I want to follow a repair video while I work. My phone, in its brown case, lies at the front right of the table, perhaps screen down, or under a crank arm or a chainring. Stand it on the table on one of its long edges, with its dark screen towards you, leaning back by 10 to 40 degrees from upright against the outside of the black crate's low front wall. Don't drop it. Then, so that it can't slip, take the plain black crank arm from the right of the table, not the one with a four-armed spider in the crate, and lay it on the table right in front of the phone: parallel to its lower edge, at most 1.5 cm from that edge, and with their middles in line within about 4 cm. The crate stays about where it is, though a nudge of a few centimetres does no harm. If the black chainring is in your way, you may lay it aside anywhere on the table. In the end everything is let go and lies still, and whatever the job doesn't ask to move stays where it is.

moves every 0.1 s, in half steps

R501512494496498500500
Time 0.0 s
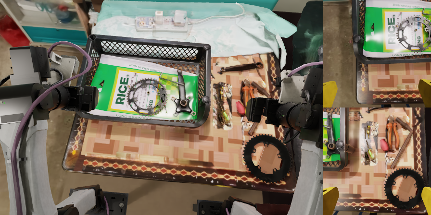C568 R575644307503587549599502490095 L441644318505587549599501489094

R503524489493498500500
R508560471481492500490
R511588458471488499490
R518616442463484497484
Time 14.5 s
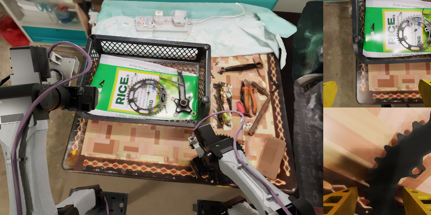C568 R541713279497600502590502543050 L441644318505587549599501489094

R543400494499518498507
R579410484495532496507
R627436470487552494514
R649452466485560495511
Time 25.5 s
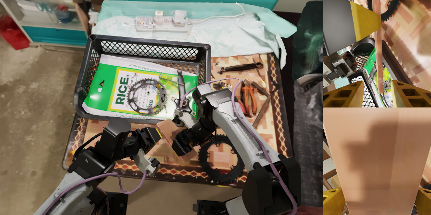C568 R520688288456583466570556544075 L498679295573559535451581466031

R487490513505498508490
R487490510505498508490
R487490510505498508490
R489490509505500508490
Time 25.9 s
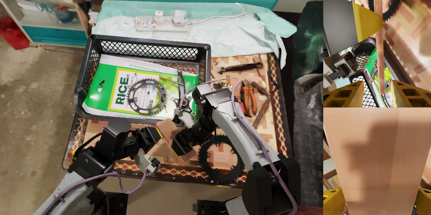C568 R519688288455582466570556544075 L498678296573558535452581467031

R490490511504500507490
R490490511504498507490
R490490511504498507490
R490490511506500506490
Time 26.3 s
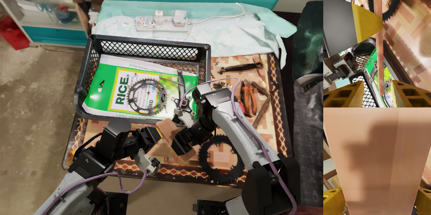C568 R519688288455582466570557544075 L498679296573558535452581467031

R491490508506500506490
R491490508506500506490
R491490508504500507490
R493490507504500507490
R493490507504500507490
R493490507504500507490
R493490507504500507490
R493490507504500507490 L507508503
R493490507506500506490 L514516508
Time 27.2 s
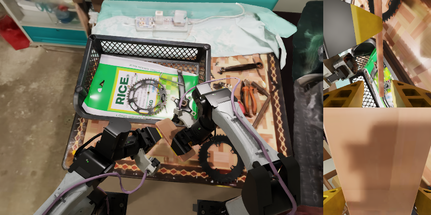C568 R519688288454582466569557544075 L499679295574558535452581467031

R495492508505500504490 L524522511
R495492508 L527524516499498498500
R497492507 L523516518500496496500
R499494506 L520508521501494494500
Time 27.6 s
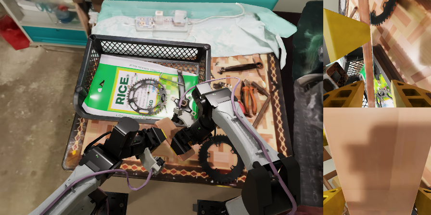C568 R518688289453582466569558544075 L502685297573560532450579465031

R498494504 L519498519506494494500
R498494504 L518496517504496495500
R498494504 L514500515
R498494504 L511500514
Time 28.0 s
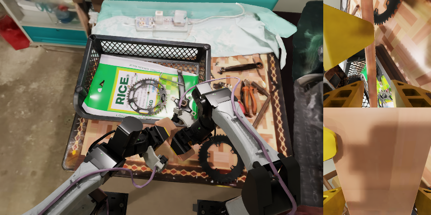C568 R518688289453582466569558544075 L505686298573559534451580466031

R498494504 L508498509
R499496503 L504496507
R499496503 L503496505
L502496503
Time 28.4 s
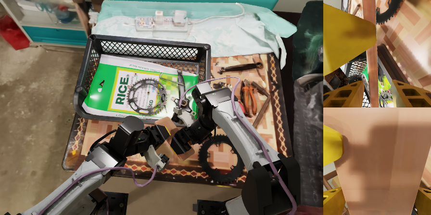C568 R518687289453582467568558545075 L505686299574558534452581467031

L502498503
hold
hold
L499498503499498498469
L499498503499498498469
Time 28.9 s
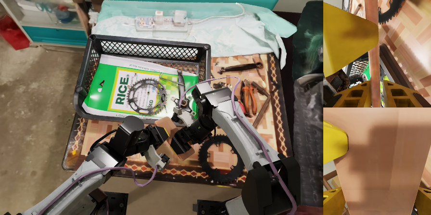C568 R518687289453582467568558545075 L506685299574557535452582467010

L499500503499498498488
L499504498498498501492
L499504498498498501492
L497504499498498501492
L497504499
L497504499
L497504499
L497504499
L497504499
L497504499
L497504499
L497504499
L497504499
L497506499
L497506499
L497504499
L497504499
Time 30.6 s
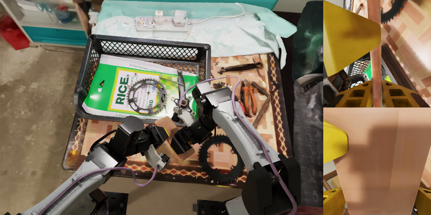C568 R518687289453582467568557545075 L506685300574557535453582468009

R499500498500500500519 L499504498
R499500498500500500519 L497504499
R500502500500500500514
R504510500 L507484503504502495492
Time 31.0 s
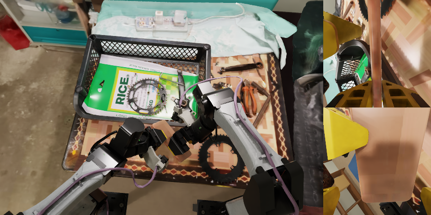C568 R517685289450581469567559546092 L504690298571562534450578462009

R506516499496498493500 L512470509509504492492
R506518499496498493500 L515468509510504489492
R514508503496498493500 L517466508510506489492
R519498507496498493500 L517466508510506489492
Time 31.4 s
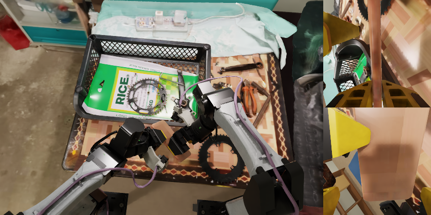C568 R517684290450581470566559547092 L503690298570563534450577461009

R536478520496502490500 L517466508510506489492
R553466528495506489500 L517466508510506489492
R582476553498524478500 L507460507503500493492
R606496568500540469500 L497454507494496499492
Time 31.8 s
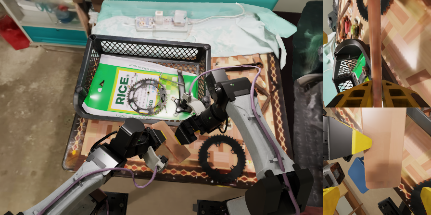C568 R523674298447582481569555546092 L503691298569565533449575459009

R629520590502558458493 L467434504476482510492
R638534605504570453493 L448410504462470519492
R638542624509576450492 L426414513445456529492
R638548638512580450500 L411446508429450537492
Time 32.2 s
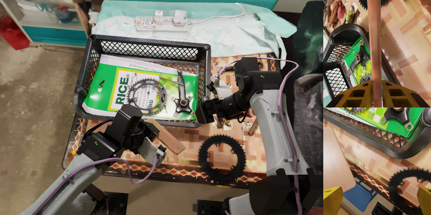C568 R541672313457590504588541524083 L495680301555578530451560437009

R633556650516584450494 L400498510415446546492
R633560657518588449500 L398528507407446548492
R630564667520592450494 L402536509409448547492
R632564675523594450500 L408530515413448545492
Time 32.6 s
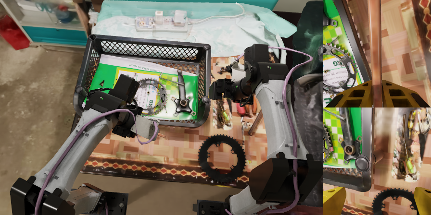C568 R556677334480595526597523491076 L479685306526597502466511407009

R634564678526596451494 L422524515426454537492
R638562676528598450500 L435522512436460533492
R639558675531600448494 L455522504454474521492
R641554669531600448500 L471522499466484514492
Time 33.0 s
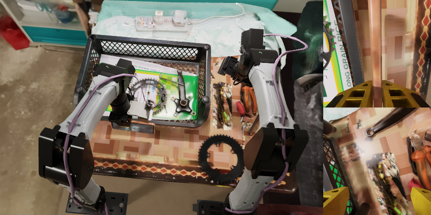C568 R570683360511591540588509454069 L470693312510597478487479403009

R633558653530594450495 L486520497479492504492
R626564634528588454500 L494518501487496498492
R602580588517568463500 L498506501492498495492
R579594552510552470500 L500498500495500496492
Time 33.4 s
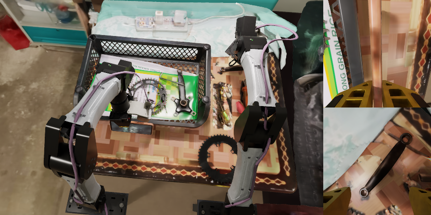C568 R583689381537582544570506429066 L469697312509596474491474404009

R557590516501534478500 L501494494495500496492
R547576511500526481500 L500492493492500495492
R539562509501520483500 L500492493492500495492
R535560504497518483500 L501492490492502495492
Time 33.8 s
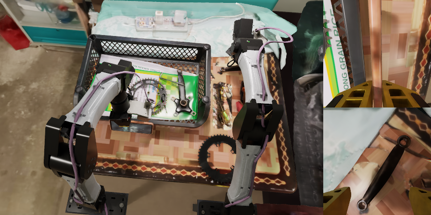C568 R585693384542580543566506425066 L469697313508596474491475404009

R533562500495516484500 L501492490492502495492
R534560498493516485500 L501492490492502495492
R531558497493514485500 L501492490492502495492
R531560497493514485500 L501492490492502495492
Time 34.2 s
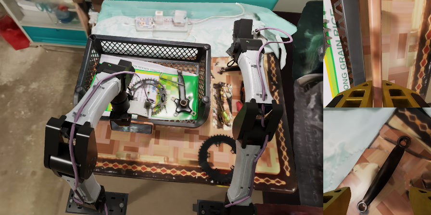C568 R585693384542580543565506424066 L469697313508596474491475404009

R531560497493514485500 L502492492492502495492
R533560496493514485500 L502490492494502494492
R533560496493514485500 L504490495497502495492
R533558496493514485500 L505490497499502494492
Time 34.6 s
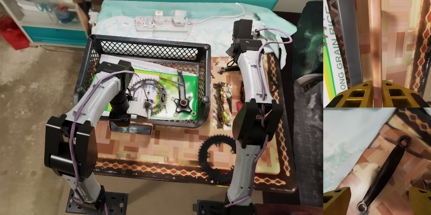C568 R585694384542580543565506424066 L468697312508596472492473404009

R533556496493514485500 L506490499499502494492
R533554496493514485500 L506490499499502494492
R533554496493514485500 L506490499
R532554494493514485500 L506490499
R532554494493514485500 L506490499
R532554494493514485500 L506492499
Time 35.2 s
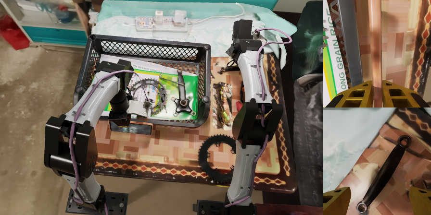C568 R585694384542580543565506424066 L469696312509595472491473404009

R533554496493514485500 L503496498
R531552497493514485500 L502498496
R530548495494514487500
R527542495494514487500
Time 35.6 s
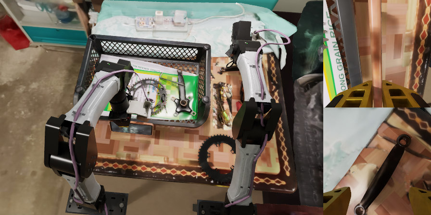C568 R586696384544579542564505424066 L469696312510595471490472405009

R527536495495512489500
R527536495495512489500
R526536496495512489500
R526536496495512489500
R526536496495512489500
R526536496495510489500
R526536496494510487500
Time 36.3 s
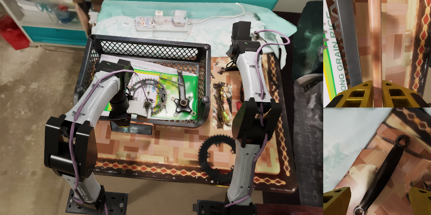C568 R586696384545579542564505423066 L469696312510595471490472405009

R523534495495510489500
R520528495496508490500
R520524495496508490500
R518522496496508490500
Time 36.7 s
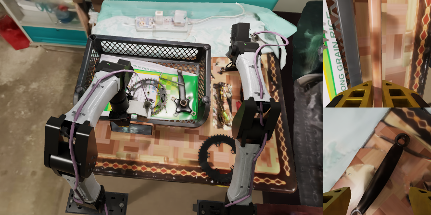C568 R587698384546579541563503423066 L469696312510595471490472405009

R520518497496508490500
R520518497497508492500
R520518497497508492500
R520516497497508492500
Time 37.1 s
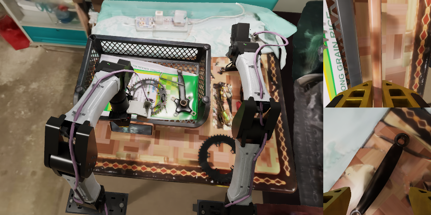C568 R587699384546579540563503422066 L469696312510595471490472405009

R520516497497508492500
R520516497497508492500
R520514497497508492500
R520516497497508492500
R515512498497506492500
R513504499500506493500
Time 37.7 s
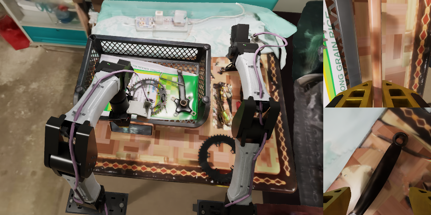C568 R588700383547579539562502422066 L469696312510595471490472405009

R512502500500504493500
R512502500500504493500
R511504498500504493500
R512504500501504494500 L499510503
R511504498500504496500 L500522504
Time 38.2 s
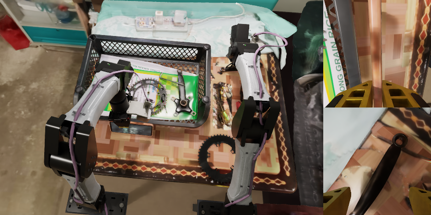C568 R588700384548579539562502421066 L469697311510595470490471405009

R511504498499504494500 L501530506
R510504496499504494500 L502534511
R510504496499504494500 L503532512
R510506496499504494500 L503532512
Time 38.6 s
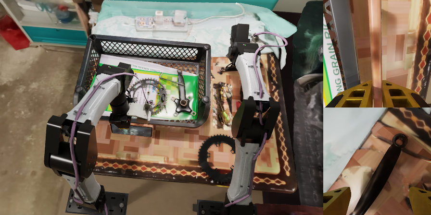C568 R588700384548579539562502421066 L469700311510595471490472405009

R510506496499504494500 L502530511
R510504496500504496500 L502528511
R510506496499504494500 L503524508
R510506496499504494500 L501522506
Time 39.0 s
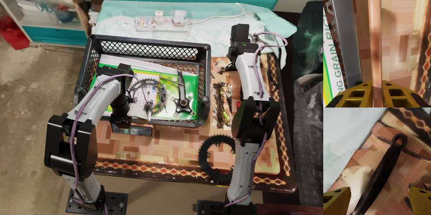C568 R588700384548579539562502421066 L469701312511596472490473404009

R510506496499504494500 L501520506
R510506496500504496500 L500518504
R510506496500504496500 L500516504
R508506497 L500516504
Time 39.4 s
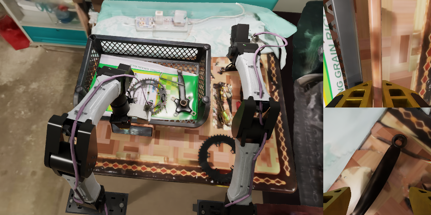C568 R588700384548578539562502421066 L469702312511596473490474404009

R508504497 L500516504
R508506497 L500516504
R508504497 L500516504
R508504497 L500514504
R508504497 L500508504
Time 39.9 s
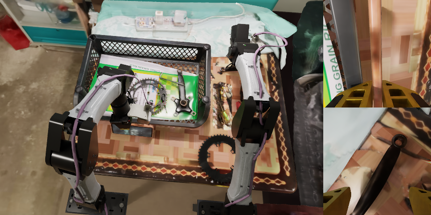C568 R588700384548578539562502421066 L469703312510595471490472405009

R508506497 L500508504
R508506497 L500508504
R506506499 L501508506
R506506499 L501508506
R506506499 L501508506
R505506497 L501508506
R505506497 L501508506
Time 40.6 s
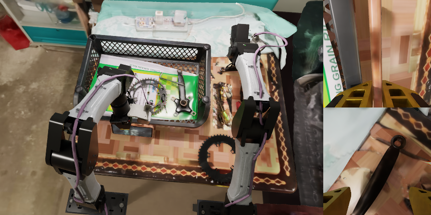C568 R589700384549578539561501421066 L469703312511595471490472405009

R503506498 L501508506
R503506498 L501508506
R504504500 L501506506
R503504498 L500506507
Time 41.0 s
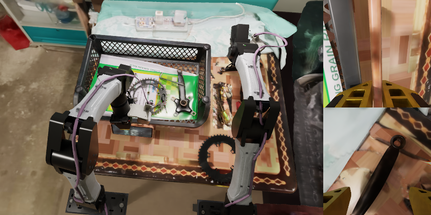C568 R589700384549578539561501421066 L469703311511595470490471405009

R503504498 L500506507
R503504498 L500506507
R503504498 L500506507
R503504498 L500506507
R503504498 L500506507
R503504498 L501506506
R503504498 L500506507
R503504498 L500506507503500501514
R503504498 L500506507503500501513
R503504498 L500506507503500501510
R502504499 L501510516507500500500
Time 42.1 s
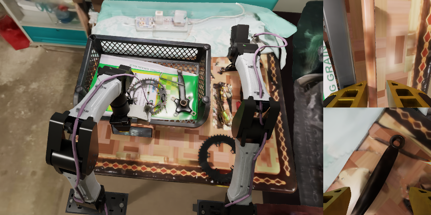C568 R589700383550578539561501421066 L469702310511594468490469405020

L501510516507500500500
L501510516507500500500
L502502518507500500505
L501496521507500500505
L501488525507500500508
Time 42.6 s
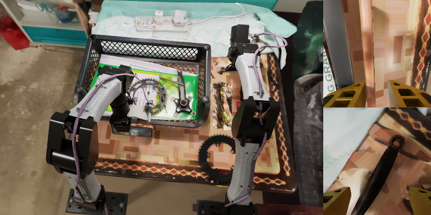C568 R589700383550578539561501420066 L469702310510594467490468406024

L502480529510500501506
L502468534512500500508
L503458536514500500506
R503506501 L501438528512500500505
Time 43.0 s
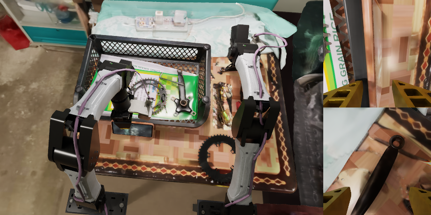C568 R589700383550578539560501420066 L470699315512595471490472405034

R504512502 L495418508
R509526506 L471410487502486503500
R514542510 L446412470502474503500
R519556512 L399434452509444504500
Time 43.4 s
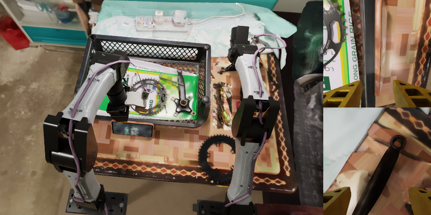C568 R590704384550577538560501420066 L466690317514596475498475403035

R520562513 L369446445521420503500
R516552514 L350466440530402503500
R511540517 L349478455537396503500
R504526514 L363488470537404503500
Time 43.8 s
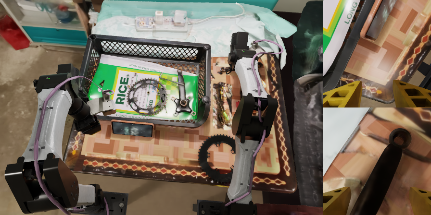C568 R594713385551578537558500419066 L442687307520598496547486413035

R500518512 L378490482536412501500
R498514508 L415490492530436503500
R496514505 L444488497524456501500
R498514504 L475484501518478503500
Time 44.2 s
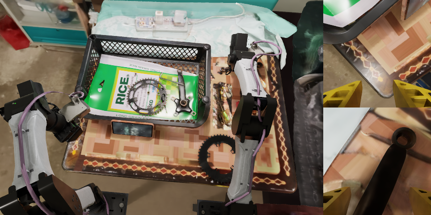C568 R594714386551577538559501419066 L427688304518597513574495433035

R497510502 L492484503513490502500
R498506504 L500482500509494504500
R497506502 L502484499508496502500
R497506502 L502484496507496503500
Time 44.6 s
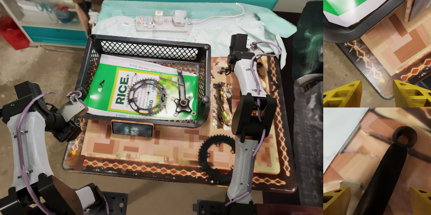C568 R594715386551577538559501419066 L427688305518597515575496434035

R497506502 L502484496507496503500
R497504502 L503484493507496503500
R497504502 L503484493507496503500
R497504502 L503484493507496503500
R497504502 L503484493507498503500
R497504502 L503484493507498503500
R497504502 L503484493507498503500
R497504502 L503482493507498503500
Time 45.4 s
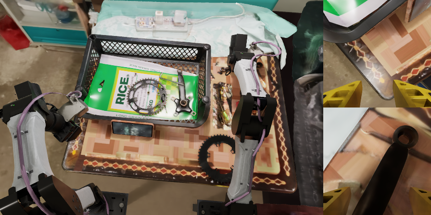C568 R594715386551577538560500420066 L427688305518597516575496434035

L501482494507498503500
L502486496504498502500
L502490496
L502490496
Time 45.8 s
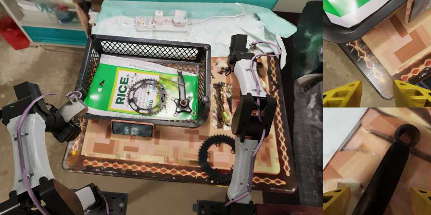C568 R593716386550578538560500420066 L427687305518597517575498434035

L501490494
L502490496
L502490496
L501490497
L501490497
L501490497
L501490497
L502490496
R500498500500500500460 L501490497
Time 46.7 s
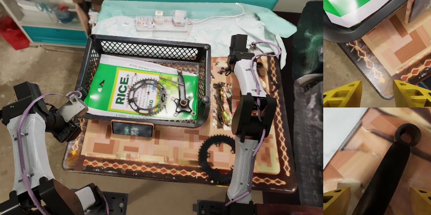C568 R593716386550578538561501420056 L427687305518597517576498435035

R500498500500500500460 L501490497
R502498499499500498466 L501492497
R499502498497500499485 L501492497
R501502497497500499486 L501492497
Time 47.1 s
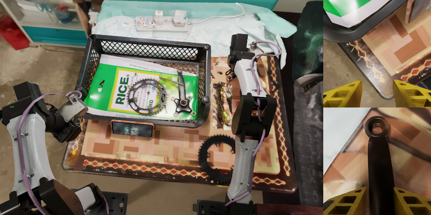C568 R593715387550578539560502420027 L427687305518597517576498435035

R500502496497500499486 L501492497
R500502496 L501492497
R500502496 L501494497
R500502496 L499496498
